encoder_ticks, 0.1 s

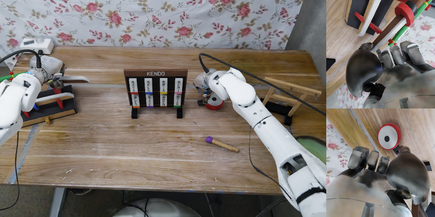R joints -20 -36 -41 -82 -63 5 45, 665 -202 56, 0 0 -100, -98 -17 0, 42, tips 28 -133 248, 28 -187 247, 29 -143 144, 51 -138 138, 63 -148 117. L joints 37 56 25 -102 54 14 -34, 665 353 164, 25 16 -96, 95 16 27, 10, tips -39 159 225, -39 180 226, -14 157 133, 6 160 130, 24 168 117. Camera 32 -28 877, 57 0 -82, -1 -100 0
1824,1642,1586,1111,1331,2106,2560,42,28,-133,248,28,-187,247,29,-143,144,51,-138,138,63,-148,117,2474,2688,2329,891,2658,2210,1666,10,-39,159,225,-39,180,226,-14,157,133,6,160,130,24,168,117

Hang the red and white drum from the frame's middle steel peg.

1824,1642,1586,1111,1331,2106,2560,40,28,-133,248,28,-187,247,29,-143,144,51,-138,138,63,-148,117,2443,2662,2334,917,2652,2224,1640,0,-39,158,226,-39,180,226,-14,157,133,6,160,130,24,168,117
